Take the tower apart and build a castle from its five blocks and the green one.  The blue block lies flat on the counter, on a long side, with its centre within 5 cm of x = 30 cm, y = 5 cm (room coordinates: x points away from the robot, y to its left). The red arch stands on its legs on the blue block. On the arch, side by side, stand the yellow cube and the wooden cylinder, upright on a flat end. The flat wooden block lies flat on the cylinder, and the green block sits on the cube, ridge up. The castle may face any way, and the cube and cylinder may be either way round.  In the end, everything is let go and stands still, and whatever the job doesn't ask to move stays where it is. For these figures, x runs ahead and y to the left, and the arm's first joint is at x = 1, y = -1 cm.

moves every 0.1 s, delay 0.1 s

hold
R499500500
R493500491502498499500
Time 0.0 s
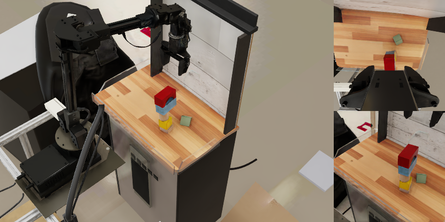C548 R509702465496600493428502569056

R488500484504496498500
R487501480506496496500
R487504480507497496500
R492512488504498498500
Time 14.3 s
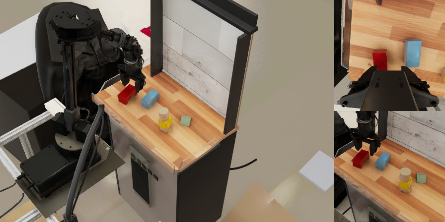C548 R475738485500600500418500557045

R492509502
R497509500
R500506499
R501503498
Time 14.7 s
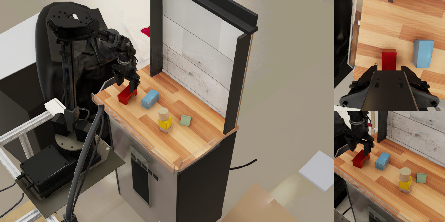C548 R473740486501600501417500556045

R501501499
hold
R500502499
hold
R500507500
R500512501
R499517499
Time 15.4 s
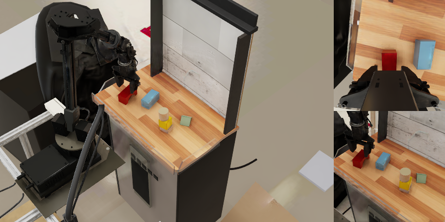C548 R473742486501600502417500556045

R499519499
R499515499
R499510498
R499505499500500501475
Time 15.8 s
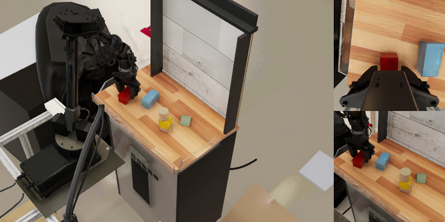C548 R473748486501600501417501556045

R499502499500500501475
R500501500500500500485
R500501500500500500491
R500491500500500500491
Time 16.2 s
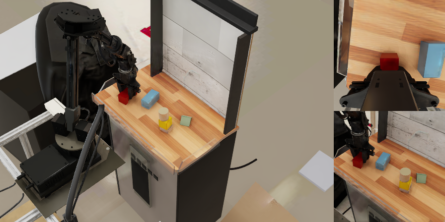C548 R473748486501600501417500556029

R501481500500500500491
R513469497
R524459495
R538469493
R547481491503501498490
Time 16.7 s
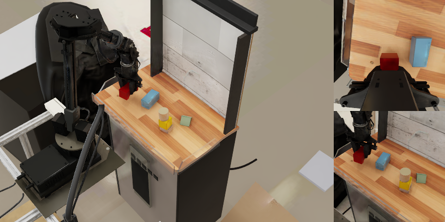C548 R476739484499600498416500555029

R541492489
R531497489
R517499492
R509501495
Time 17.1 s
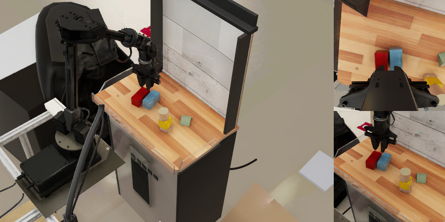C548 R490735482501600502417499556019

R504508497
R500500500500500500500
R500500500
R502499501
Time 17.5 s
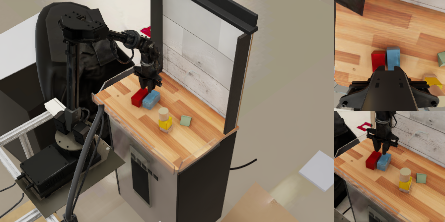C548 R490737481500600501417499556019

R502499500
R501496501500500500487
R502492504500500499487
R502493516500501499495
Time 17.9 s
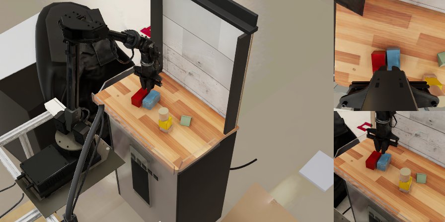C548 R490737482500600501417499556008

R501495526
R499499527498500500500
R498502522497499501500
R499505512
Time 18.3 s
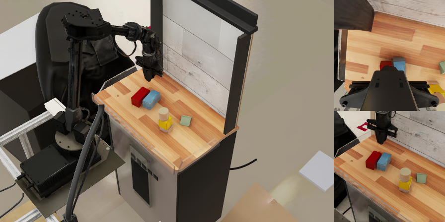C548 R491735492500600502418499558003

R500508503
R500513499
R500517499
R500514500
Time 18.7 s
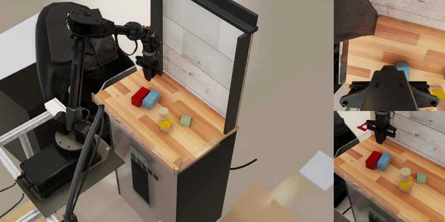C548 R491738493500600502418499557003

R500510500
R499506499
R500503499
hold
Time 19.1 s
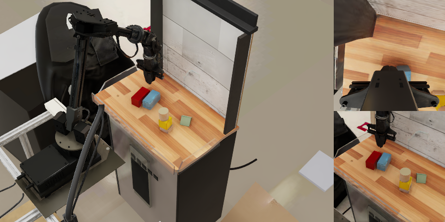C548 R491741493500600501418499557003

hold
R499505499
R499509500500498499500
R498515499
R499517498
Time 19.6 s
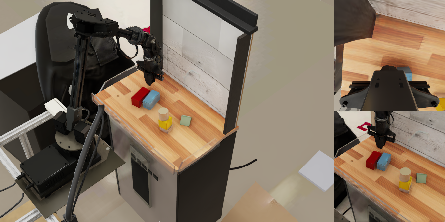C548 R491743494501600502418500557003

R498513498
R498508497
R496503495
R495501493
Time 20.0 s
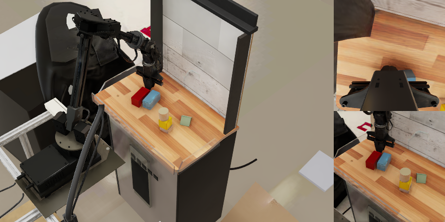C548 R490748493501600501418500557003

R493500491
R492499489
R491497488
R492496489
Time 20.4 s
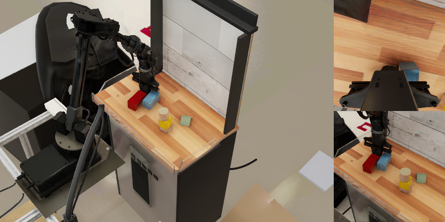C548 R487750488500600499417500556003

R493496491
R493496492
R496496495
R497497497
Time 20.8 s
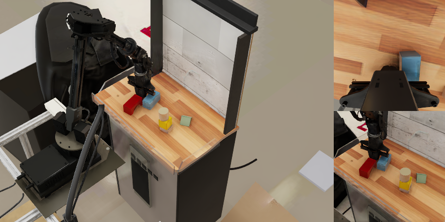C548 R484749484500600499417500556003

R499495500
R500493501
R501484502
R501477502
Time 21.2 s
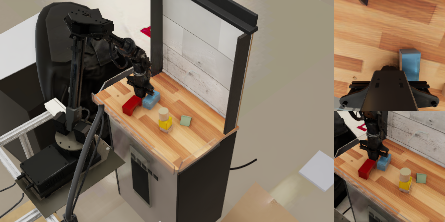C548 R483748483500600500417500556003

R500474500500500500540
R498476497500500499540
R494483489501500499529
R488491479501500499509
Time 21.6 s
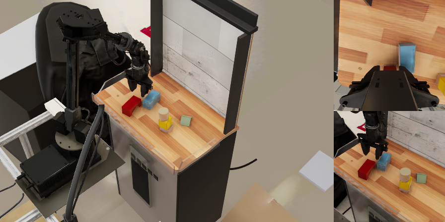C548 R482741482500600500417500556040

R487496478
R491497484
R496499492
R499502498
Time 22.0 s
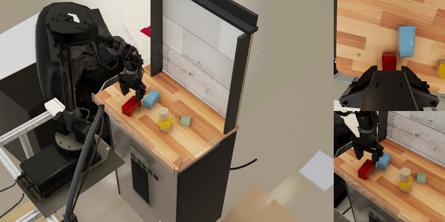C548 R478740474500600500417500556045

R500505501
R500507500
R500503501
R499503499
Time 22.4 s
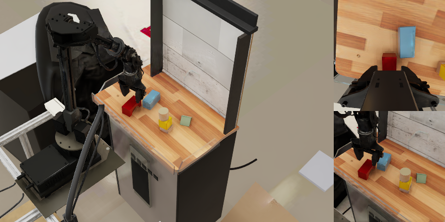C548 R478741475501600502417500556045

hold
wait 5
R499501498500499500500
R498503496500497500500
R497508495500497500500
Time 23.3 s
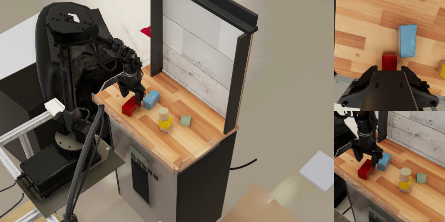C548 R478742474501600501417500556045

R498511496
R498514497
R499515499
R499512499
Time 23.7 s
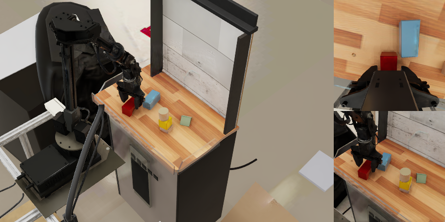C548 R477746473502600502417501555045

R499508499
R499504500499498501475
R499502499499498501475
R500501500500499500486
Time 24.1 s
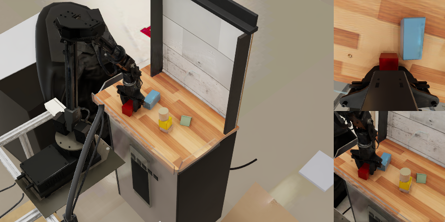C548 R477749473501600500416501554032

R500500501500499500491
R500490501500499500491
R500481500500499500491
R500469501
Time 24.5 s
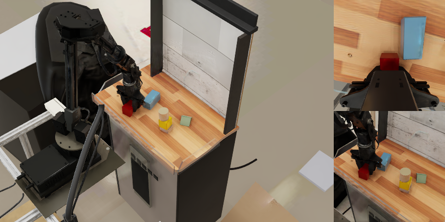C548 R477748472501600499416501554029

R502460503
R513469508
R525481513503499498490
R533492513
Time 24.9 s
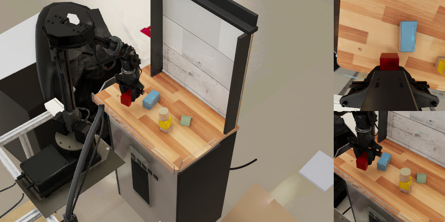C548 R479736476501600501415500552029

R539497513499500500490
R532501508
R523501504
R512501499
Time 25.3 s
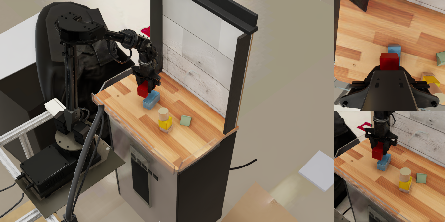C548 R490736480500600501415500552029

R507501498
R504507498
R504513497
R504512497
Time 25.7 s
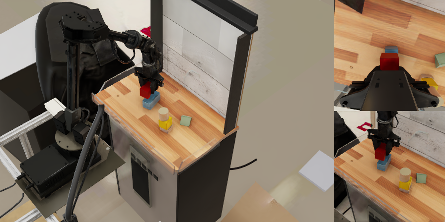C548 R491738481500600500415500552029

R504509497
R503504499
R503501498
R503499498
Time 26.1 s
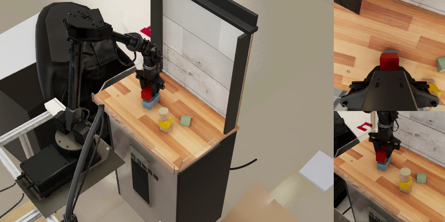C548 R491740481500600500415500552029

R503499498
R503499498
R503499498
R503499498
R502500499
hold
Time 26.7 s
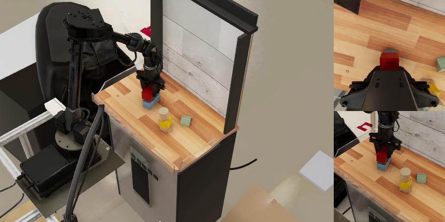C548 R492740480500600500415500552029

hold
hold
R500502500
R500504500
R500504500
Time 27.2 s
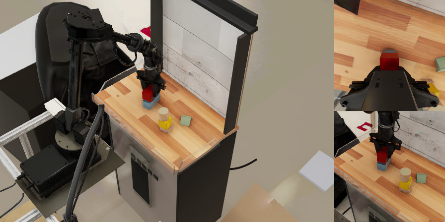C548 R492740481501600501415500552029

R500503500
R500503499500499500518
R500502500500499500518
R499492500500500500512
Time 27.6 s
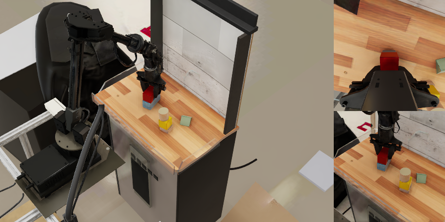C548 R492741481501600501414501551044

R499481500
R500467498
R501458497
R508466486501502499500
